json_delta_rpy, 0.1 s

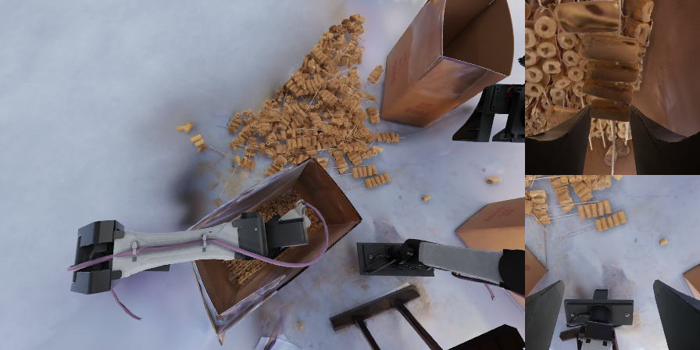R 274 -457 416, 46 2 -89, 0 -100 -2, 87. L 28 -11 170, -4 -29 -96, -80 -57 20, 37. Camera 53 6 830, 28 1 -96, 2 -100 -1

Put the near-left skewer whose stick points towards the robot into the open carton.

{"left": {"position": {"x": 0.1, "y": 0.0, "z": 0.4}, "rotation": {"roll": 0.0, "pitch": 0.0, "yaw": 0.2}, "grip": 0.34}}
